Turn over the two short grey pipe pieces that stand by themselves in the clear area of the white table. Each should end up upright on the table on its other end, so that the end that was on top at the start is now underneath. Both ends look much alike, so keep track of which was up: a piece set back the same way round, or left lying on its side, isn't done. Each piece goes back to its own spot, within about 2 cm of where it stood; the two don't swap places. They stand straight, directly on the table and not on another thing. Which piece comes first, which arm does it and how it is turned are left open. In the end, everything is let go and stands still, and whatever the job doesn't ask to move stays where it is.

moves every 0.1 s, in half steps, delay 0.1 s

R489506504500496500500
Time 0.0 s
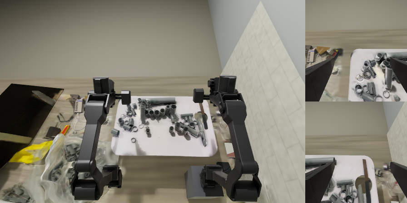C558 R568664365499565576600500500086 L453668366500567574600501499087

R459524512498488499500
R418550519496476500500
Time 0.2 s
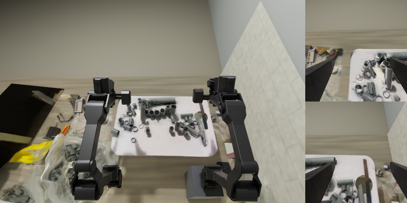C558 R565666366497565576600500504086 L453668366500567574600501499086

R380574517494464499500
R348594505492454498500
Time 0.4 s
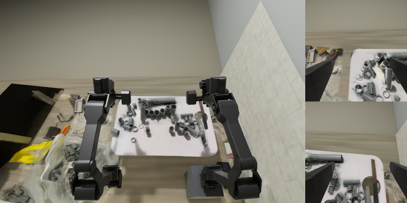C558 R553673368488567573599501516086 L453668366500567574600501499086

R327606484491448496500
R317614457491446496500
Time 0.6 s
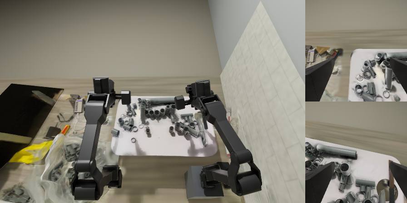C558 R535684367476570568594501533086 L453668366500567574600501499086

R323616429491446496500
R342610409493446497500
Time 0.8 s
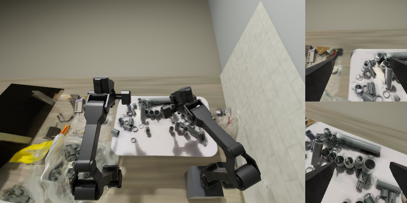C558 R517696360464572559586501551086 L453668366500567574600501499086

R369600397494450495500
R399586400496458494500
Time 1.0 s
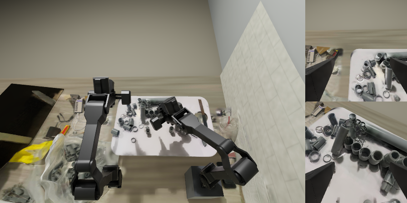C558 R503707350456574551576501565086 L453668366500567574600501499086

R429564416497468497500
R460538448498482499500
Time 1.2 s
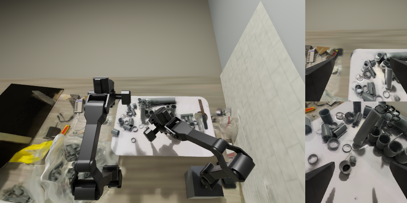C558 R495714341451576544567501574086 L453668366500567574600501499086

R485512480500494500500
R497502497
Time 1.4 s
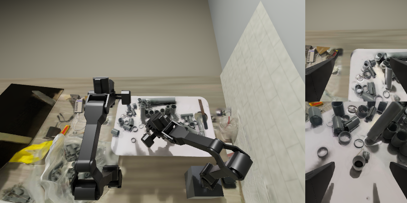C558 R493716338450576542565501576086 L453668366500567574600501499086

hold
hold
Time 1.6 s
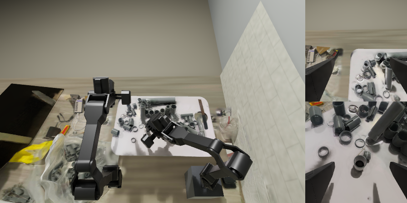C558 R493716338450576542565501576086 L453668366500567574600501499086

hold
R497504501500500500495 L507502503503498495500
R494508504500498500495 L514506504502498490500
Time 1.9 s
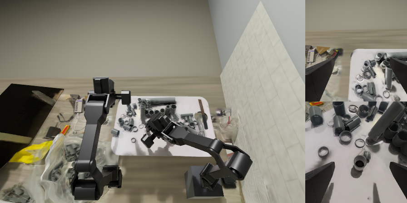C558 R493716338450576542565501576084 L453669366501567574600500499086

R490514507500498500492 L521508507505496485500
R490518508500500500492 L525508507507496481500
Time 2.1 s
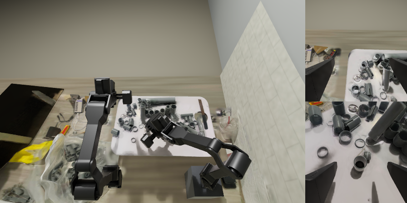C558 R493717339450576542565501576079 L455670367503566575600496500086

R490520508500500500495 L527510508506496478495
R490522508500500500492 L528510506505496480495
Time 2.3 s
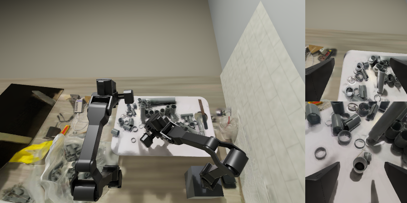C558 R492720340450576542565501576072 L458671368507564577599488502085

R491520505502500501492 L527508504505496480500
R494520504502500501492 L527508504505496480500
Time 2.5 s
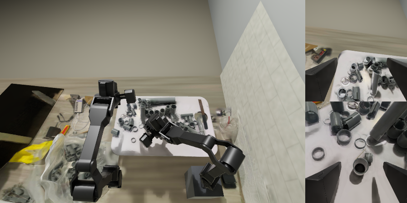C558 R491722340450576542565501576060 L461672368509562578598481503082

R497514501500498500492 L524508505505496480500
R499510502500500500495 L527510504504496478500
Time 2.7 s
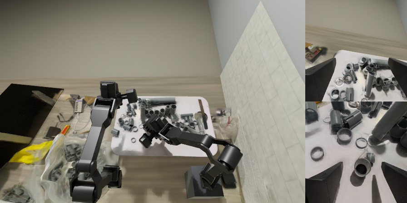C558 R490724340450576542565500576052 L463673369512561579597475505082

R500504500500500500492 L528510502504496478500
R500502500500500500492 L528510502503496479500
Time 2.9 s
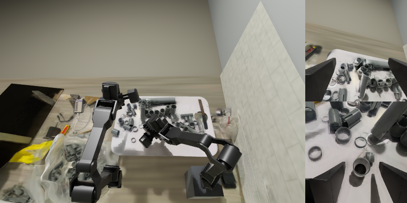C558 R491724340450576542565500576048 L466674369516559579594467506082

R500500500500500500492 L528508502503498479495
R500500500500500500492 L527510499501498478495
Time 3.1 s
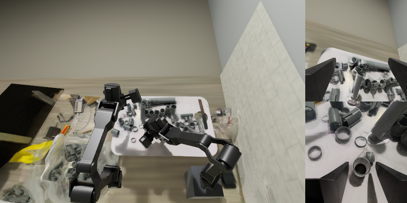C558 R491724340450576542565500576042 L469675369519557580592461507078

R500500500500500500495 L527510499501498478500
R500500500500500500492 L528510497501498478500
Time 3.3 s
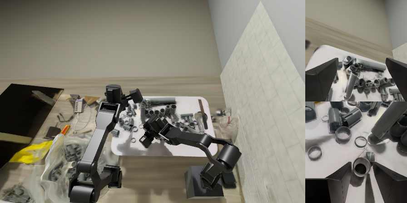C558 R491724340450576542565500576034 L472676369522555580588454508076

R500490500500500500492 L528510497501498478500
R500480500500500500492 L528508497501498478500
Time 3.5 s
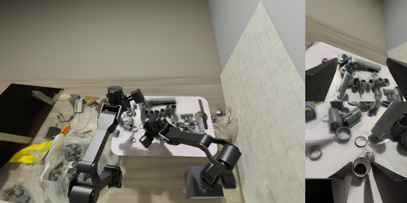C558 R491724340450576542565500576025 L474677369526553581585447508076

R501472503498502504492 L529508496499498478495
R503470503497506507495 L527508495500498476495
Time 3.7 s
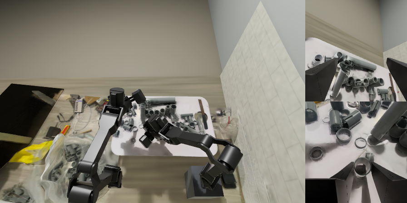C558 R491721340450576542565501576024 L477678368529551581580441509074

R506472505495512511492 L528510493499500478500
R506472505494514513495 L528508493499500478500
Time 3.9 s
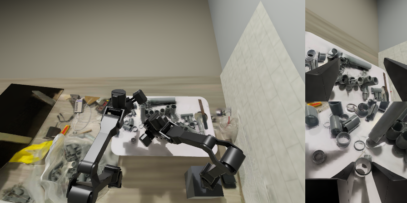C558 R491718341449575543568504573023 L480679368532549581575435510072

R513474506492518518495 L526508492499500478500
R514474509491522520506 L527510490498500477500
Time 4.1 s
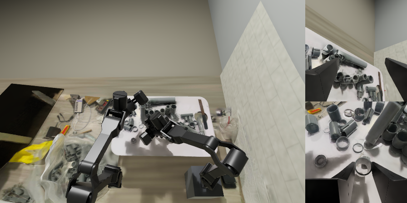C558 R493716342448573544572510569023 L483680367536547581570429510072

R516478508489524524500 L527510490497500479500
R516478508490526526500 L525508489497500479500
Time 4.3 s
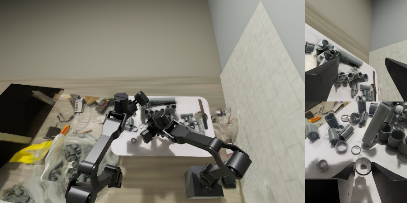C558 R494714342446571546576518562023 L485681366539545580564424511072

R518480508487526527500 L526508488497500479495
R516480508487524529500 L526508488498500477495
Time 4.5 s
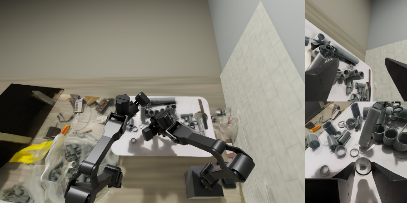C558 R496712343444567549580528554023 L488682365542543580559420512068

R519480507487524527500 L526510488495502478500
R519480507487524527500 L524508487495502478500
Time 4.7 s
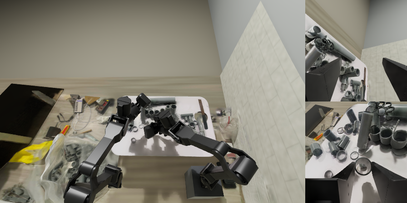C558 R498710344442564550581538545023 L490683364546541579552416514067

R520480505487524527500 L523508484497502479500
R518482504487522529500 L523508484497502479500
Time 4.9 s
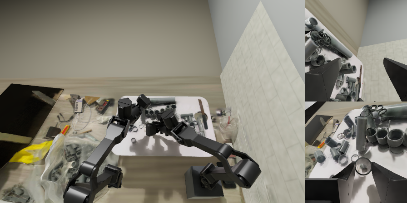C558 R500708345441561553580547536023 L493684362549539578546412515067

R518482504487522529500 L524508482495502478495
R520482505487522527500 L524508482492502479495
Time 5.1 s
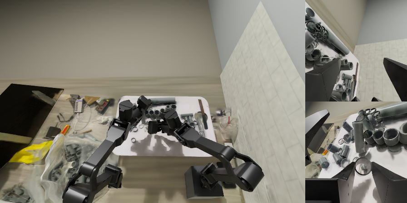C558 R502706345439557555578557528023 L495685360552536577539410516064

R520482505489520528500 L522508481492502479500
R519482502488520530500 L520508481494502480500
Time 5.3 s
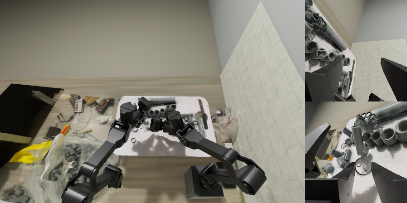C558 R504705345438554557574564519023 L497686359555535576533407519062

R519482502487520529500 L520508481494502480500
R520482500487518529500 L520506481492504479500
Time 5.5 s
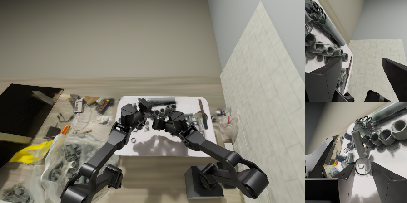C558 R506703346437550560568573511023 L499687357558533575526406521062

R520482500488518530500 L517506483493504481500
R520482500488516530500 L513504486493502486500
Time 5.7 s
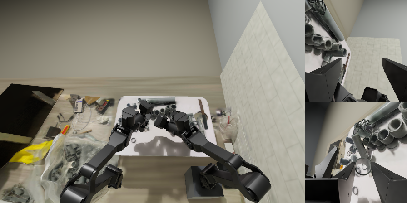C558 R508702346436546561561579504023 L501687355561531573520405523062

R520480500487516529500 L510502489496502489500
R520478500487516529500 L508502493497502492500
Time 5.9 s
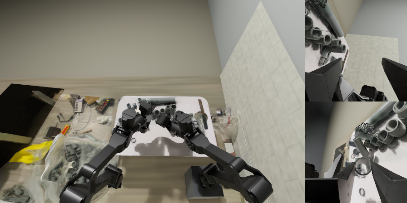C558 R510700346435542564552585496023 L502688353563530572517405525062

R519476498488516530500 L505502494499500493500
R519478498489514528500 L505502494498500495500
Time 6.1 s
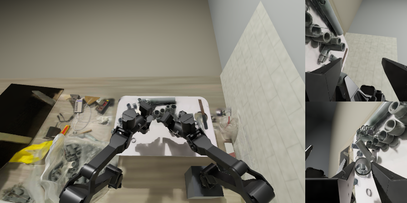C558 R512698345435538565543590490023 L503688353563529572515404525062

R512488499493508519500 L503500495
R510490498492508516500 L502498496500502496495
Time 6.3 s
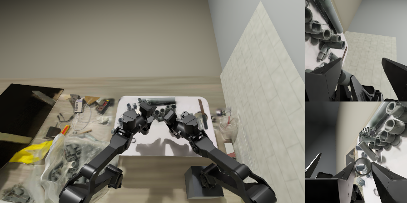C558 R514696346435535567535592485023 L503688352564528571513404526062

R512486497493508519500 L502500496498502495495
R513486500493508519500 L503502495
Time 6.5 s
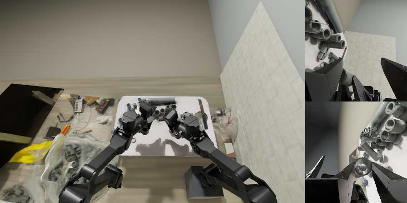C558 R515695345435533568529594482023 L503688352565527571512404526053

R512490499492506516500 L504502495497500497500
R511488496492506516500 L504502495
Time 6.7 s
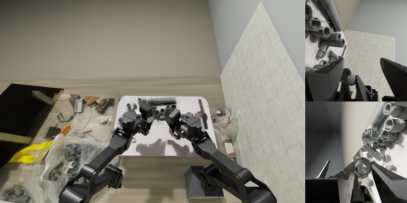C558 R516694345434531569524595480023 L504688351565528570511404527057

R511490496494506517500 L502500496500500496500
R508492497495506515500 L502500496
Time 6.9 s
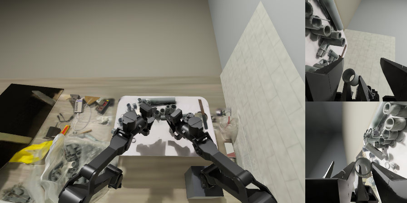C558 R517693345434529570517596476023 L504689351566527570510404528057

R507492499496506514500 L501500498499500497500
R507490499494504513500 L503500497497500497500
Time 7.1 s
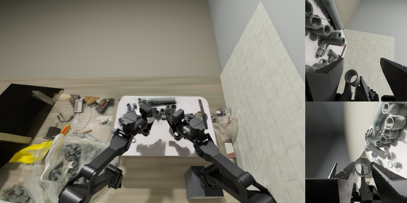C558 R518692344434527571512596475023 L504689351566527570509404528057

R508494497495504511500 L502500496
R508492497497504512500 L502500496499502497500
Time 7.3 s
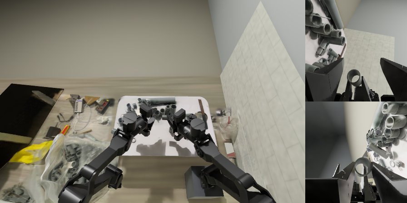C558 R519692344435525571508596473023 L505689350566527570508405529057

R506494496497504512500
R504496500497502507500 L501498498
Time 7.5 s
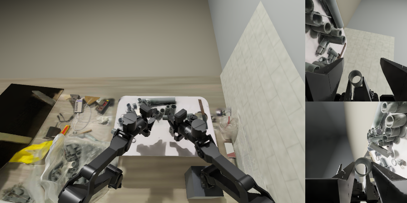C558 R519691344435523572504596472023 L505689350567526569508405529057

R503496499497502507500 L503500497499500497500
R505494498498502510500 L504502495498500495500
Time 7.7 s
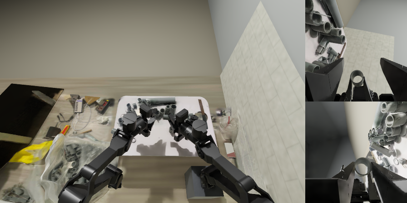C558 R520691344435523572502596471023 L505689350567526569508405529057

R505494498498502510500 L504500495
R504496500 L503502495498502495500
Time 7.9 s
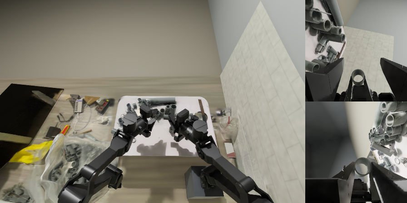C558 R520690344435521573497595470023 L506689349568525569505405530057

L503502493496502494500
L503502495
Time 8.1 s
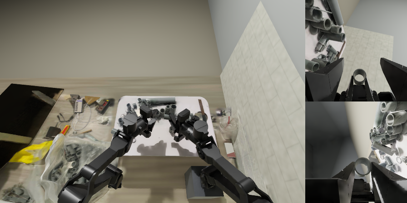C558 R520690344434521573496595469023 L506689349568525569504405531057

L504500495498500495500
L503502495
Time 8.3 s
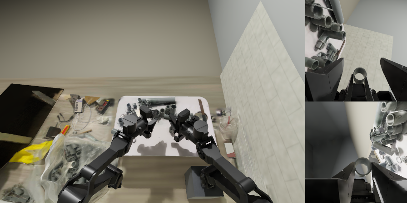C558 R520690344434521573496595469023 L506689348569525568503405531057

L503500495499502497500
hold
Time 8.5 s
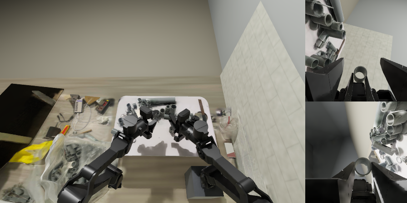C558 R520690344434521573496595469023 L507690348569524568502405532057

hold
hold
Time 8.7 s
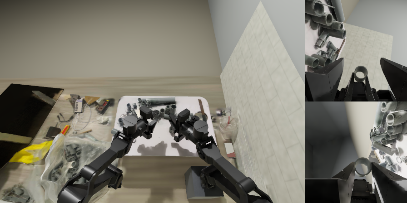C558 R520690344434521573496595469023 L506690348569524568502405532057

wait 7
L504502500
L510500498500502500500
L517498497500504500500
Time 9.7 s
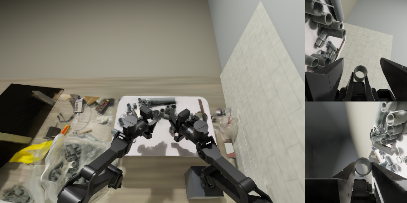C558 R520690344434521573496595469023 L507690347570524567502405532057

L520498496500506500500
L522498495500506500495
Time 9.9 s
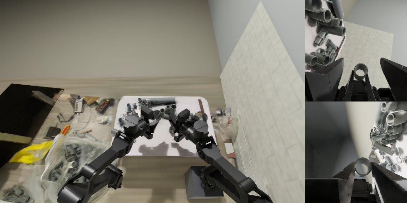C558 R520690344434521573496595469023 L509689347571524566503405532057

L524498496500506500495
L524498496500508500492
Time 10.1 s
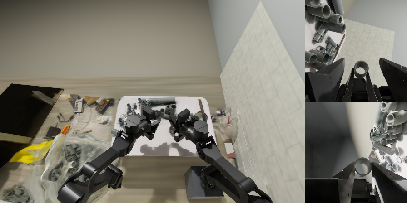C558 R520690344434521573496595469023 L512689346573524564503405532048

L522500495500506500500
L520500496500506500492
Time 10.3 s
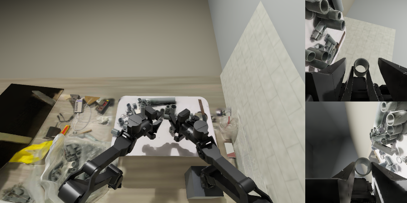C558 R520690344434521573496595469023 L514689346574524562504405532041

L519500498500506500500
L513500500500506500492
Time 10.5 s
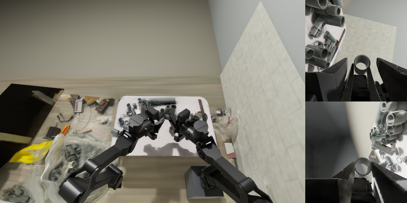C558 R520690344434521573496595469023 L516689346576524561505405532039

L510500498
L504500500500502500495
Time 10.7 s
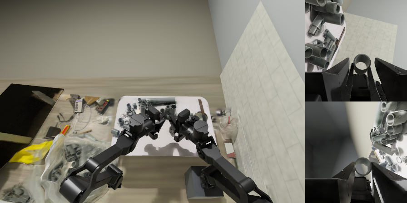C558 R520690344434521573496595469023 L517689345577524559505405532035

L502498501500502500492
L500502500500500500495
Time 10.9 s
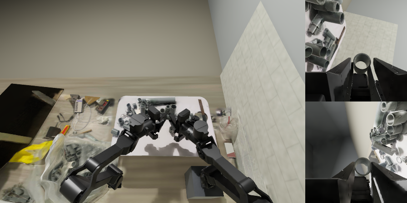C558 R520690344434521573496595470023 L517689345577524559505405532028

L500502500500500500492
L500500500500500500492
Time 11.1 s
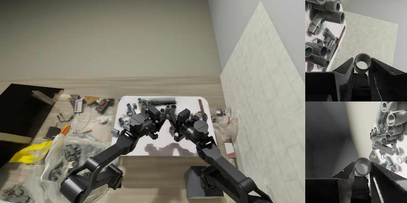C558 R520690344434520573496595470023 L517689345577524559505405532026

L500502500500500500492
L499500502500500500492
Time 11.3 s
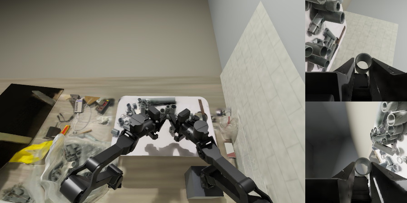C558 R520690344434520573496595470023 L517689345577524559505405532024

L500500500500500500495
L500498500500500500495
